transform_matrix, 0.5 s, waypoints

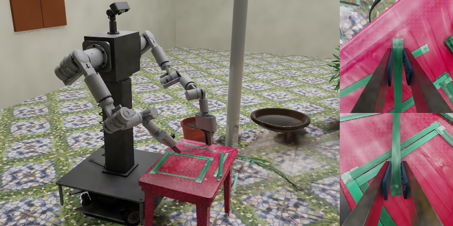R 391 -38 36, 48 45 -75, 78 -61 14, 14. L 528 137 32, 15 -1 -99, 78 -61 13, 14. Camera 937 -1679 898, -32 88 -34, 94 34 0
right matrix: 0.394 0.781 0.485 0.391 0.650 -0.610 0.454 -0.038 0.650 0.136 -0.748 0.036; gripper: 0.014
left matrix: 0.606 0.781 0.154 0.528 0.791 -0.612 -0.010 0.137 0.086 0.128 -0.988 0.032; gripper: 0.014

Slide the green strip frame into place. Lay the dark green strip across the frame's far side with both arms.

right matrix: 0.304 0.837 0.455 0.407 0.698 -0.520 0.492 -0.065 0.649 0.168 -0.742 0.036; gripper: 0.010
left matrix: 0.522 0.838 0.159 0.524 0.852 -0.522 -0.042 0.124 0.048 0.157 -0.986 0.031; gripper: 0.010
